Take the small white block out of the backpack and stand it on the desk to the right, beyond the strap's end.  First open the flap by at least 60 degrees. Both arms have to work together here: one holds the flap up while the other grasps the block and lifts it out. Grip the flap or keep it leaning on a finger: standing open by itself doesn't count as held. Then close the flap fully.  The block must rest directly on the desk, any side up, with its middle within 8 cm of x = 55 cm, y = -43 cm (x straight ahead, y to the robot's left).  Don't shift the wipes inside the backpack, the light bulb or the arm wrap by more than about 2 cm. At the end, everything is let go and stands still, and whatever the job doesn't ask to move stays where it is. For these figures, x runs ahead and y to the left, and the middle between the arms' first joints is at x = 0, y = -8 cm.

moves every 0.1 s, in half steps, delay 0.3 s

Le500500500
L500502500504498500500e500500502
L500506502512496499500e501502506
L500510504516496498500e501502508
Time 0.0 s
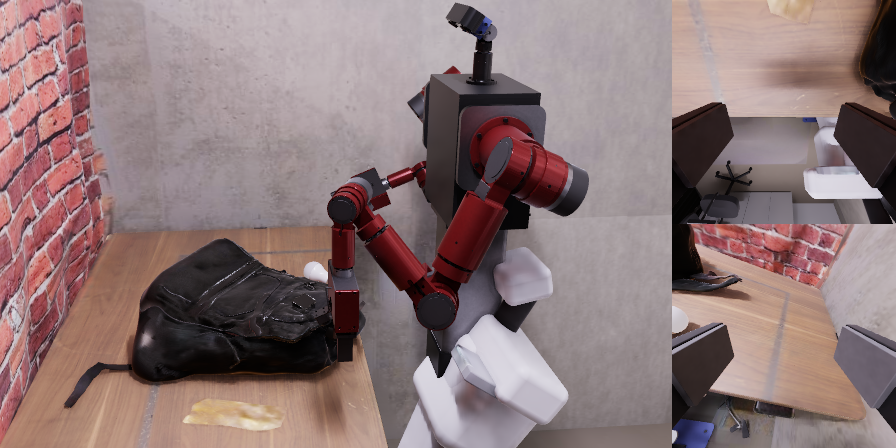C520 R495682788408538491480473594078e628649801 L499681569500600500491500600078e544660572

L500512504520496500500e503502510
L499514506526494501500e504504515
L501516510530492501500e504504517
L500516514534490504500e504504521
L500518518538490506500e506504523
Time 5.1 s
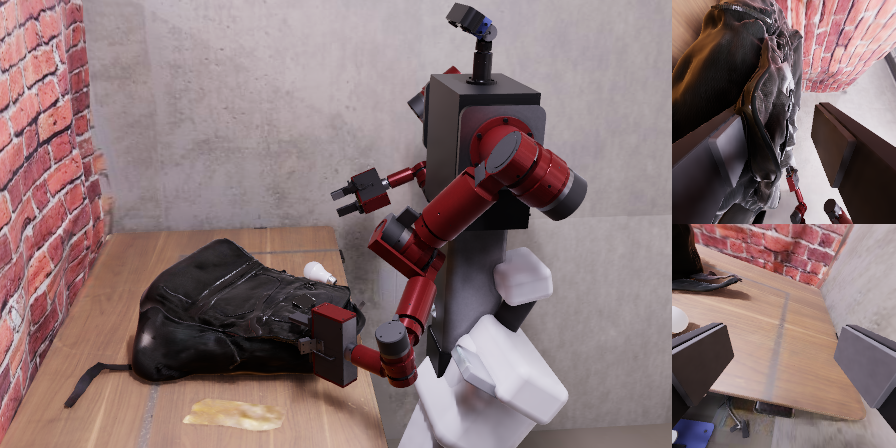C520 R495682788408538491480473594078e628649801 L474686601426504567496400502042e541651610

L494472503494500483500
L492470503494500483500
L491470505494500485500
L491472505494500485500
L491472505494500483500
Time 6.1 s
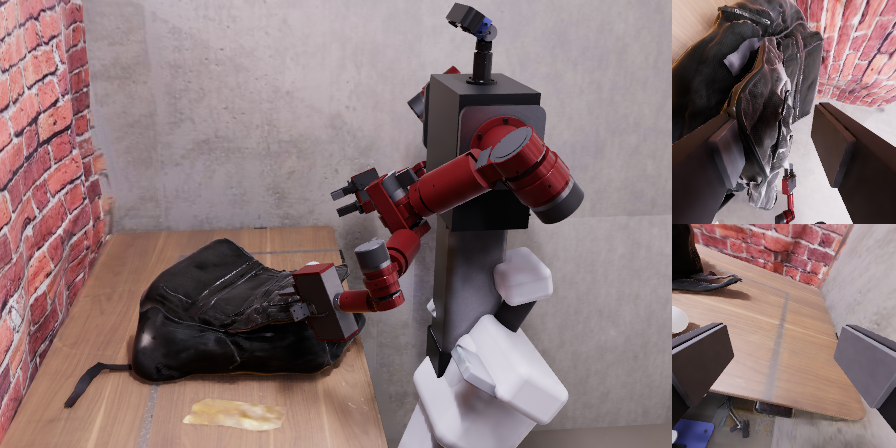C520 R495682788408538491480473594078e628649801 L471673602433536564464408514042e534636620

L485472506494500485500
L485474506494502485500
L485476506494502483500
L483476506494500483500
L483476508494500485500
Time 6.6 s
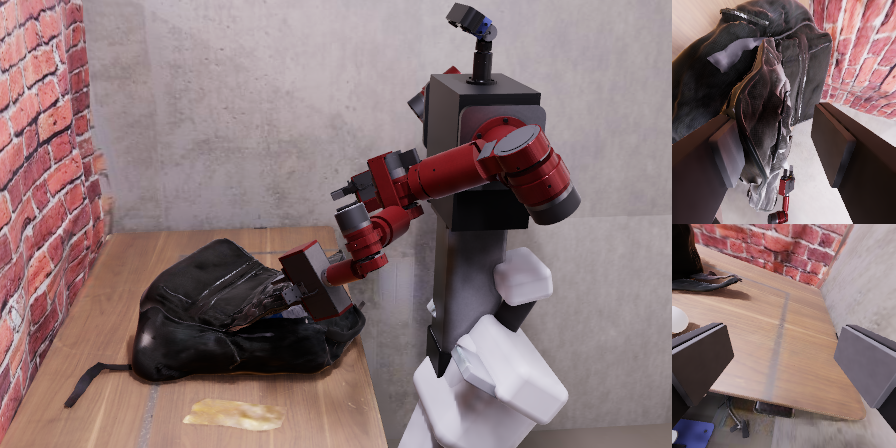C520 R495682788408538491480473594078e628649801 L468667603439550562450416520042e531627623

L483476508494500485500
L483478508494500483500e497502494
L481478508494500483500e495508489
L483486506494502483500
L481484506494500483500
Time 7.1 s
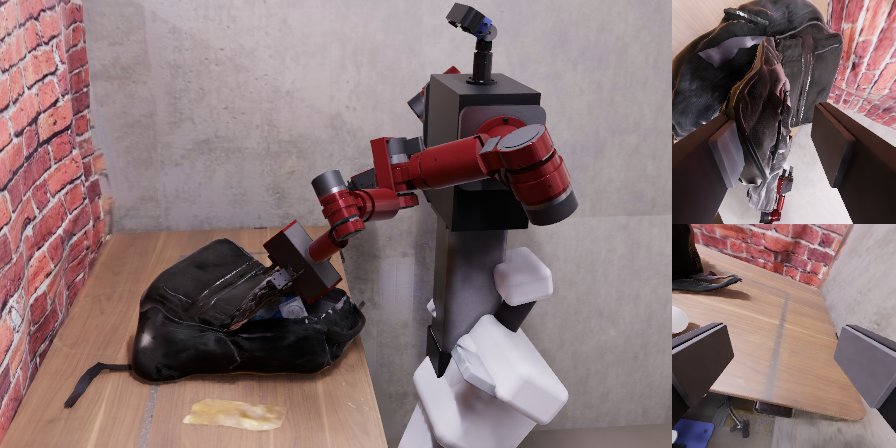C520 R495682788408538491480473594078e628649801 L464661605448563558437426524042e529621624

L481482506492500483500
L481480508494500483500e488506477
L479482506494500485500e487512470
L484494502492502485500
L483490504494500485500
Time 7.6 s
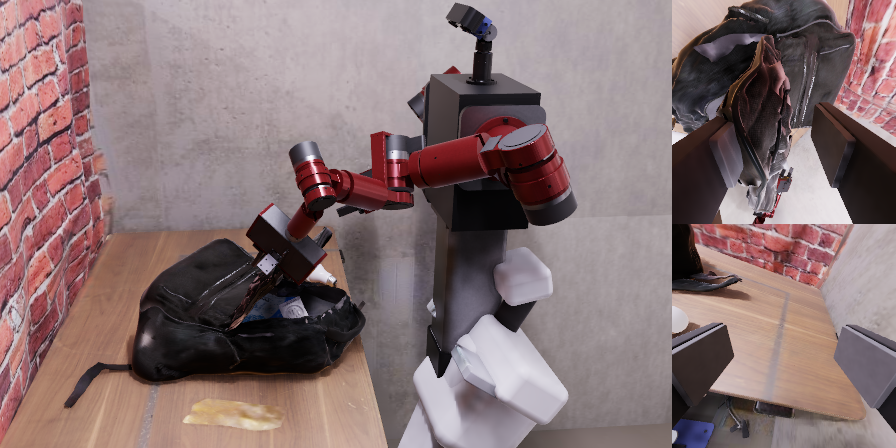C520 R495682788408538491480473594078e628649801 L460657607459573555427438528042e527619622

L484488502495500489500
L486490502497500492500e489508471
L488492503497500490500e489514467
L490500499495500489500
L492496499497500494500
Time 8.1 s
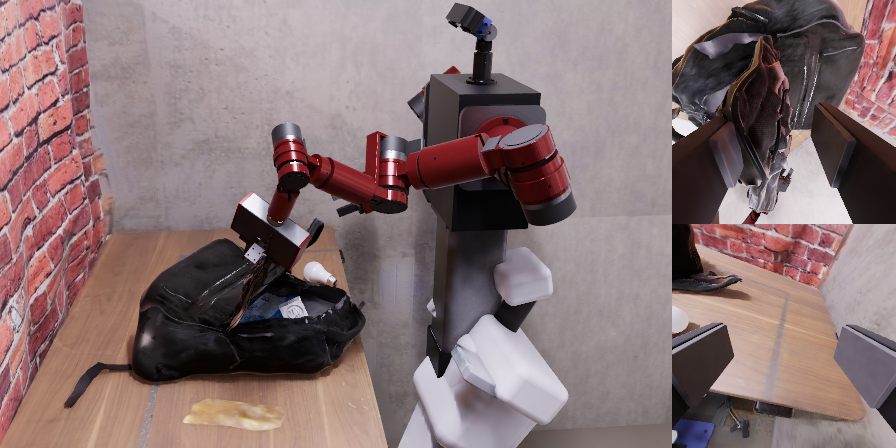C520 R495682788408538491480473594078e628649801 L454653609470581551419450531042e523618615

L492494501496500496500
L492496503497498494500e493508475
L492496501499500494500e493510471
L494502495497500494500
L494498499497498494500
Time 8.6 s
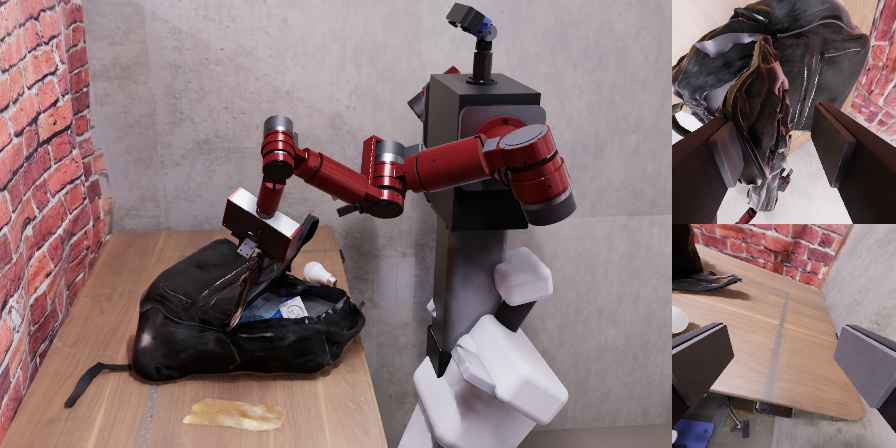C520 R495682788408538491480473594078e628649801 L452651610476584548416457532042e521618610

L494498501
L494498501498500498500e494506477
L496498502498500496500e495508473
L496502496
L496500498498500496500
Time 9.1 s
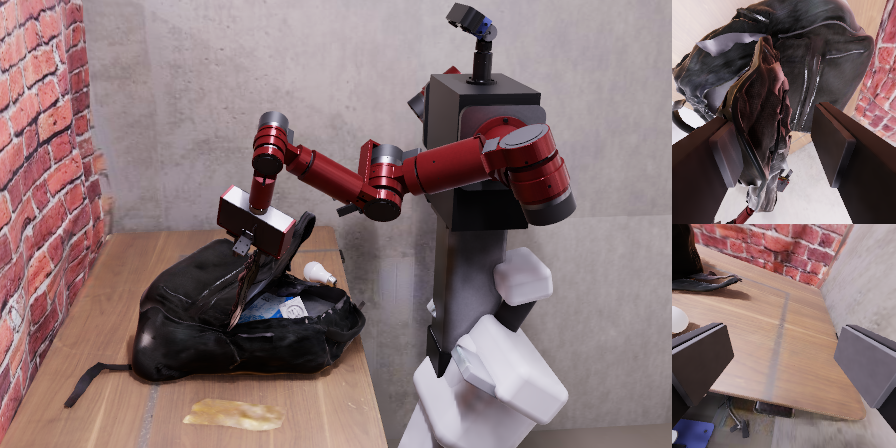C520 R495682788408538491480473594078e628649801 L450651610479586547414461533042e519617605

L496498500
L496496500
L496498502498500496500e496504479
L496498502e495502475
L496502496
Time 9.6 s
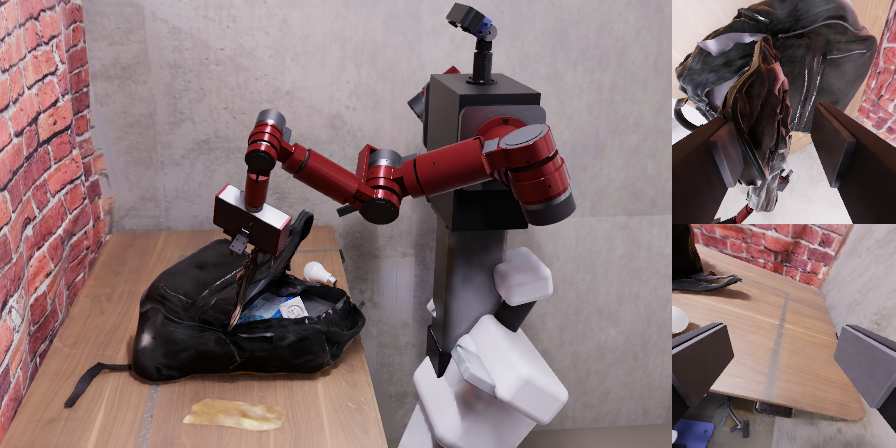C520 R495682788408538491480473594078e628649801 L449651610482587546413464534042e518617601

L496500500498498496500
L496498500
L496496500
Le498502482
Le498504484
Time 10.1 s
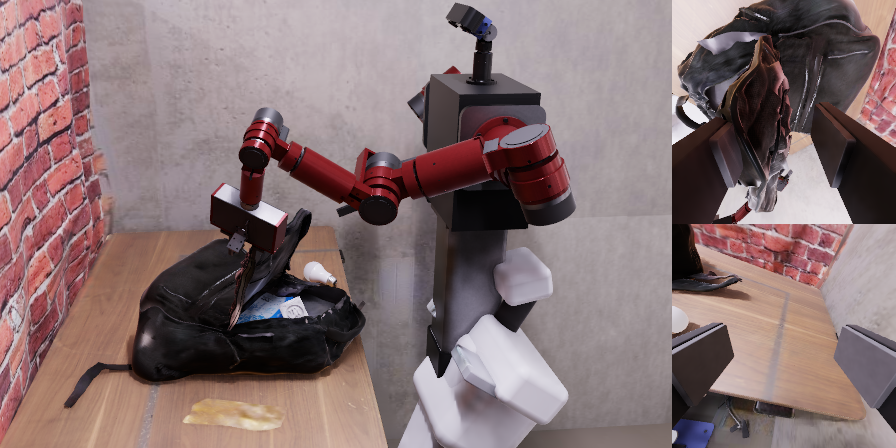C520 R495682788408538491480473594078e628649801 L448650611485588545412468534042e517616598

L500504496
hold
hold
hold
hold
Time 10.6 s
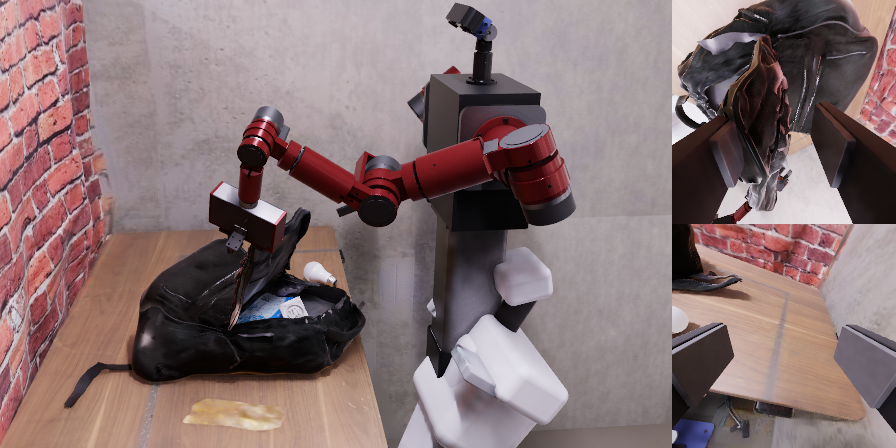C520 R495682788408538491480473594078e628649801 L448650611485588544411468534042e517616596

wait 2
R498502496498500500500e498504498
R490506479490500499500e490512495
R481512456478502498500e477526489
R469516432466502496500e466538482
R460518407458500496500e452548477
R452512380450496495500e441554472
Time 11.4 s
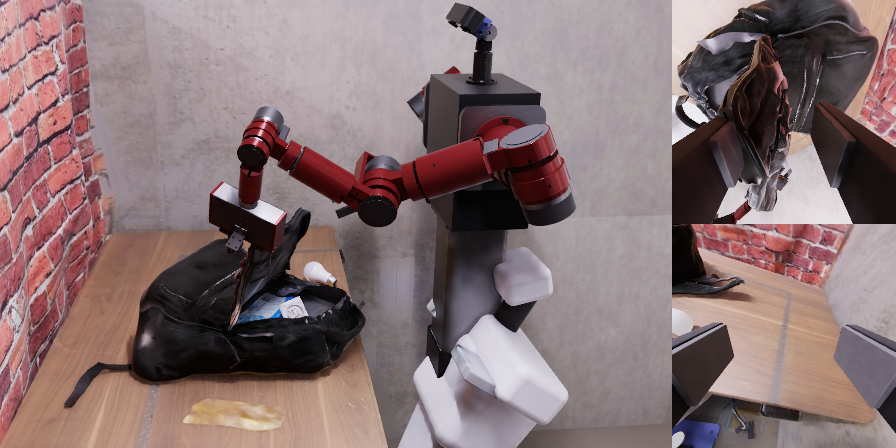C520 R494683785408538489480479596078e626652800 L448650611485588544412468534042e517616596

R449506354447492492500e427558466
R448496329443488488500e412560460
R450482306443484484500e398556455
R458466286446478482500e387550452
R474454272450470481500e377540449
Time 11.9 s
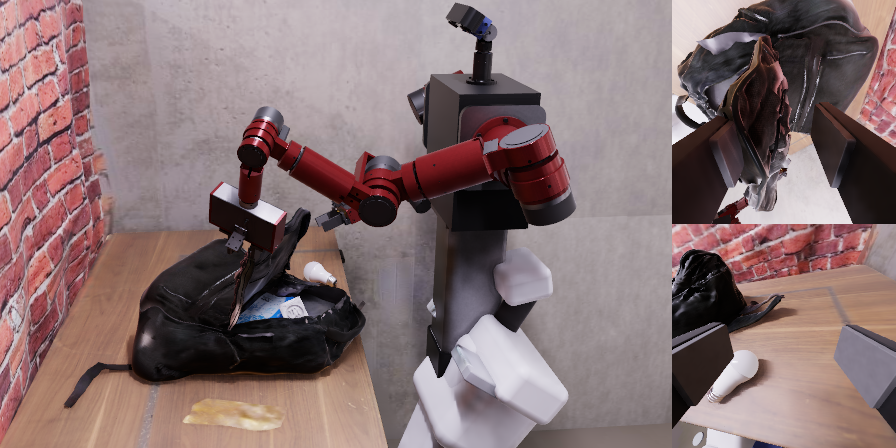C520 R483688754412536470477524594078e611664793 L448650611485588544411468534042e517616596

R493444266456466479500e369528444
R515436268466462478500e363514441
R536438279478460476500e360498441
R554446297488460477500e360482439
R565460322500462480500e366466439
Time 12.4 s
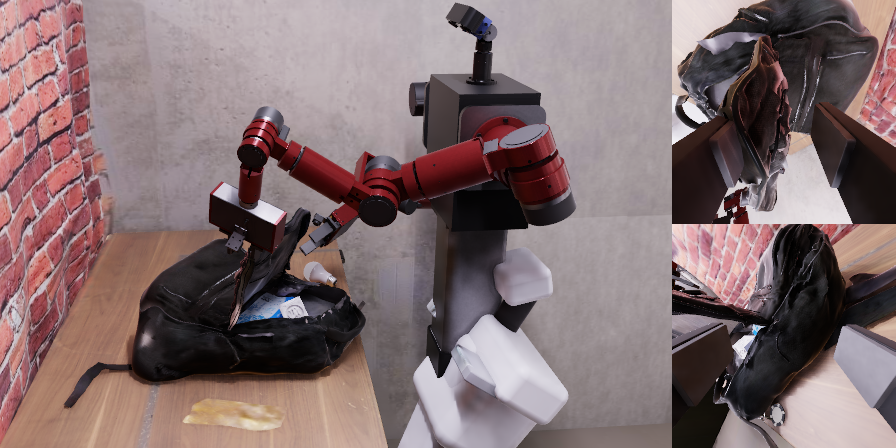C520 R478679696432531434468569565078e580674780 L448650611485588544411468534042e517616596

R568480352514466483500e374452440
R563496384522472486500e382438441
R547512415529480491500e393428444
R528526445537490496500e405420446
R505530472538498500500e421414449
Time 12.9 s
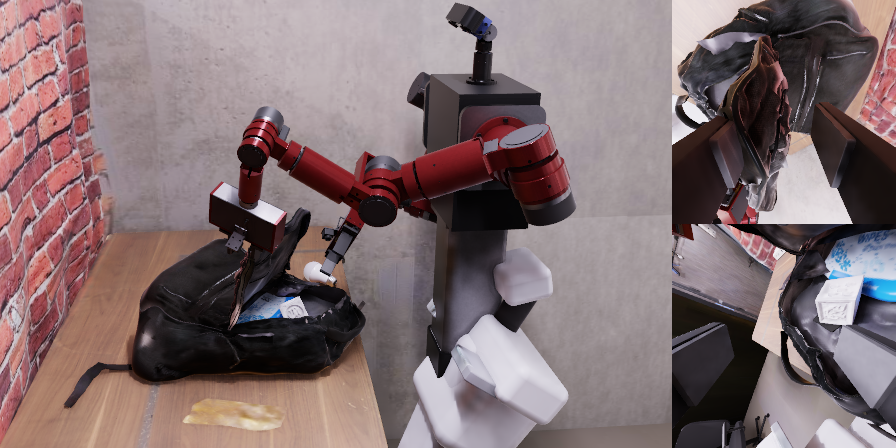C520 R495672648466544416467577554078e546667764 L448650611485588544411468534042e517616596

R483528494538506504500e434414455
R463522512535512508500e446416458
R449512523533516512500e458420463
R438504530529520513500e469424467
R438494532523520514500e477434471
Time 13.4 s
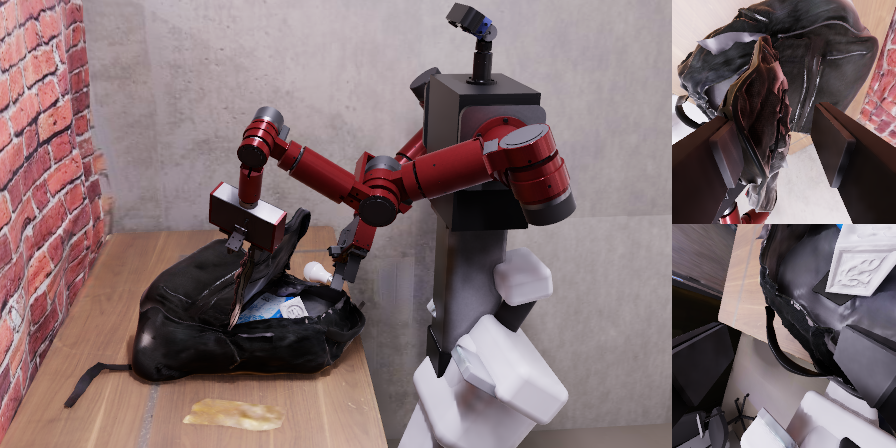C520 R498681639471571435469557576078e524646751 L448650611485588544411468534042e517616596

R442488530519520514500e484444476
R451486527515518512500e492454481
R464486518509512509500e495468487
R479490510504506504500e497482494
R492496503e498494498
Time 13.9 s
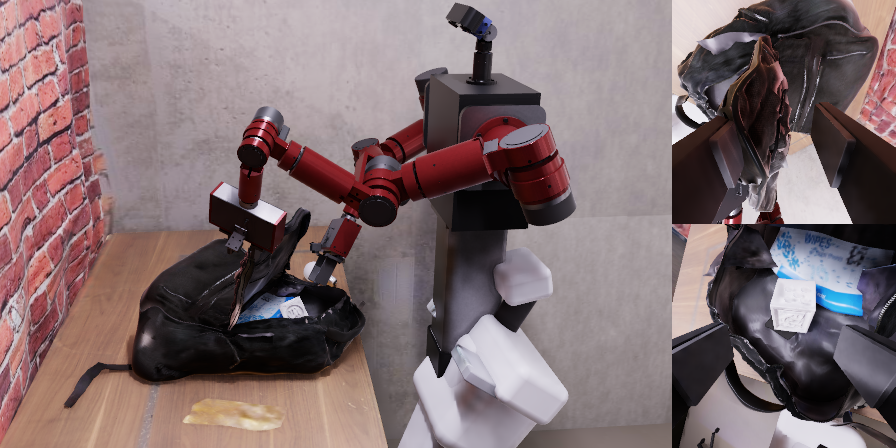C520 R483682648454579460480535592078e517629744 L448650611485588544411468534042e517616596

hold
hold
hold
hold
R496510496500502502500
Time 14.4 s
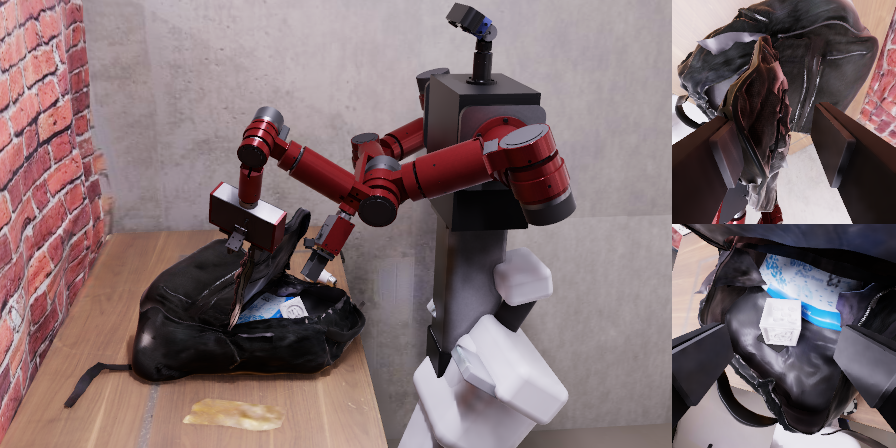C520 R480680650450579464483532593078e517626742 L448650611485588544411468534042e517616596

R491520489499502506500
R493524487499502506500
R493524489500502504500e536538486
R493522489498502504500e538540486
R501528488498504500500
R497522492500502502500
R497514492500502504500
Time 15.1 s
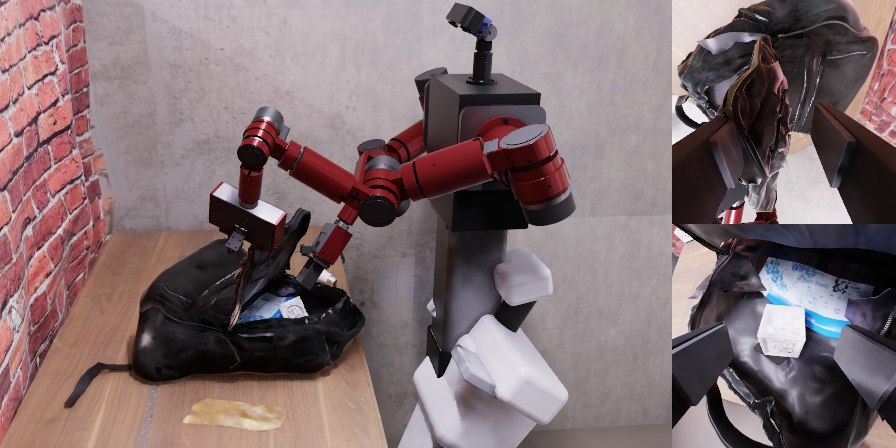C520 R477685647445576464483532593078e522630739 L448650611485588544411468534042e517616596

R494512495
R495512493e521512490
R493512493e521512490
R499512494
R496508496
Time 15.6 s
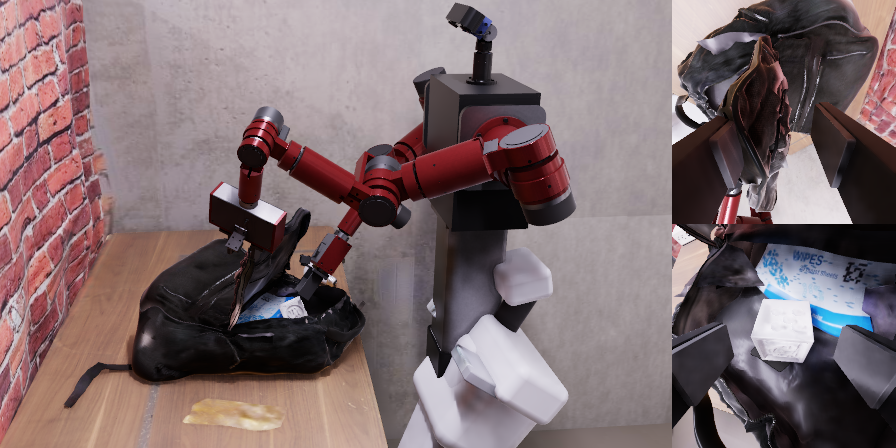C520 R475689645443574465484532593078e527633736 L448650611485588544411468534042e517616596

R494508495
R496506498
R498506498
R496506498
R496506498
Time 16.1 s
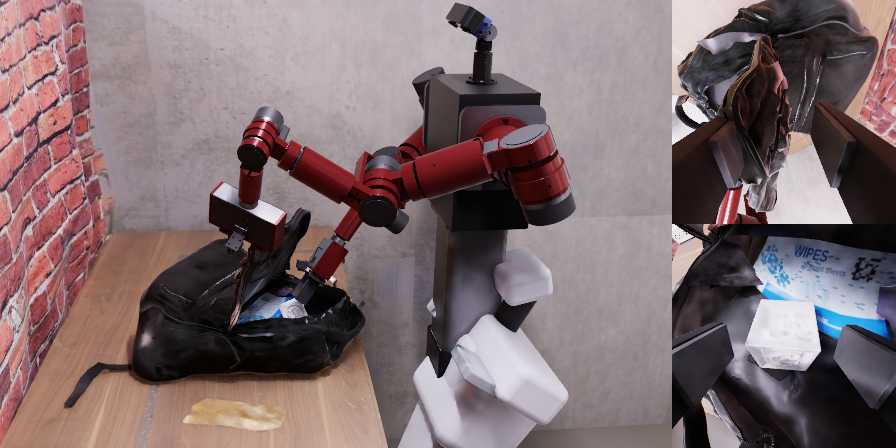C520 R474692644443575465485532593078e531634734 L448650611485588544411468534042e517616596

R496506498
R498504498
R498504498
R498504498
R498504498
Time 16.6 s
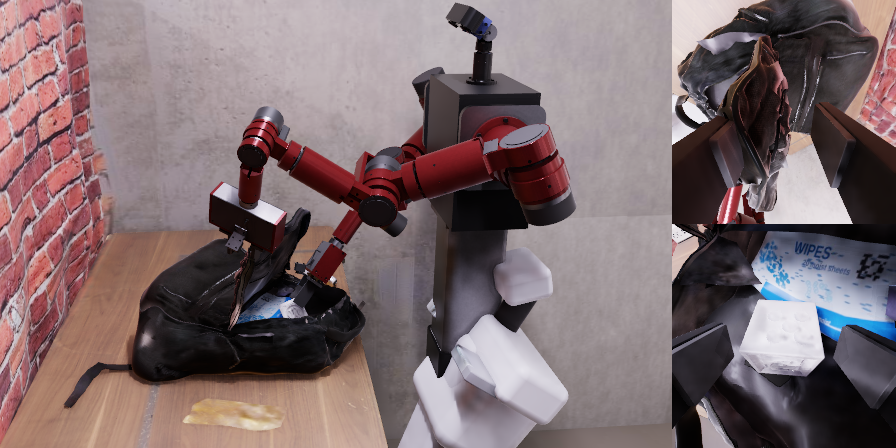C520 R473693643443575465485532593078e533633732 L448650611485588544411468534042e517616596

R498504498
R496500498
R496500498
R494502499
R496502500
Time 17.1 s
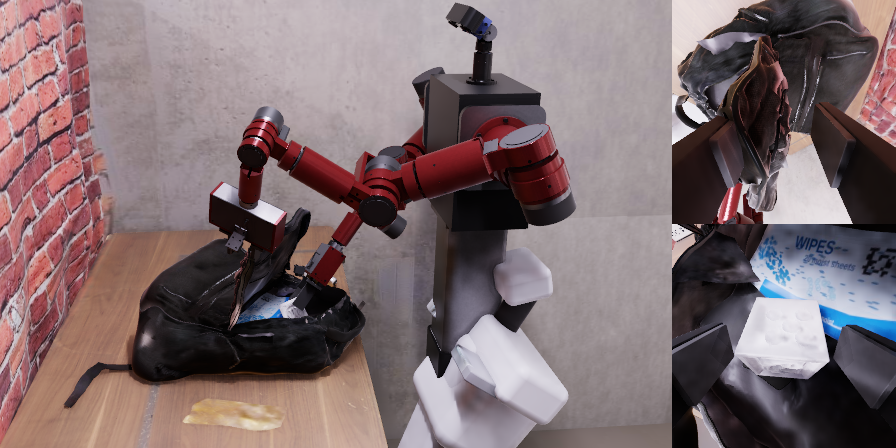C520 R472695643444575465485532593078e535632731 L448650611485588544411468534042e517616596

R496502498
R496502498
R494500499
hold
hold
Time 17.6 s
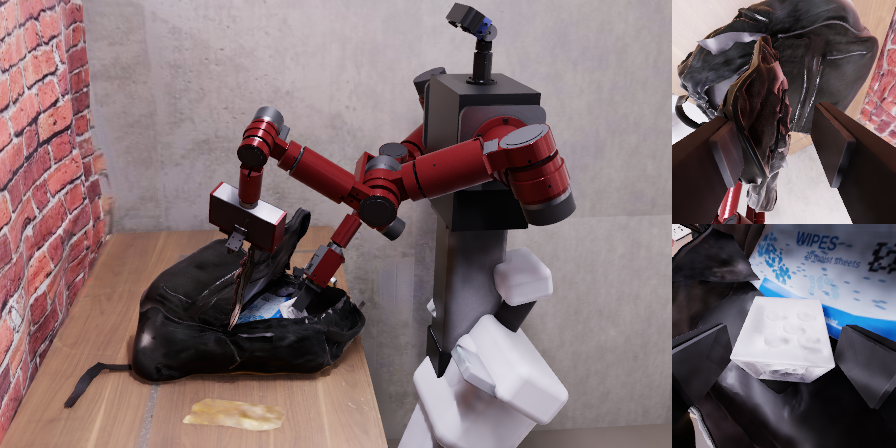C520 R472695642444575465485532593078e534630730 L448650611485588544411468534042e517616596

Re504510502
Re504512504
Re504512504
R502500500498500500493
R500500500500500500493
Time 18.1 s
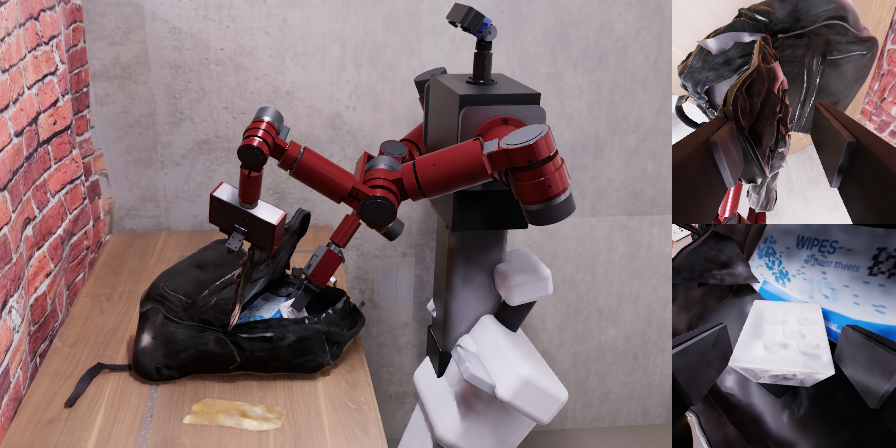C520 R471695642443575465485532593078e534629729 L448650611485588544411468534042e517616596

R496500502500500500486
R504498496500500502486
R500500502500500500486
R500500500500500500486
R498500502500500500486
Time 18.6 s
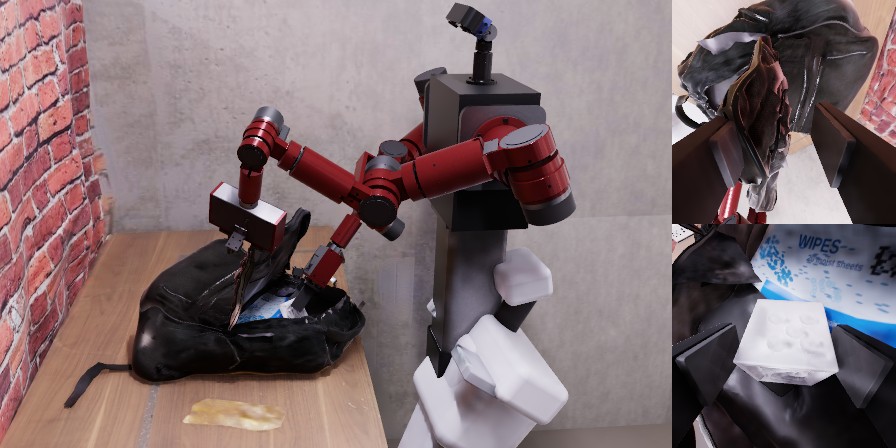C520 R471695642443574465484532593064e533629729 L448650611485588544411468534042e517616596

R502500498500500500486
R500500500500500500486
R502500500500500500493
R500500500500500500493
R502498500500500500493
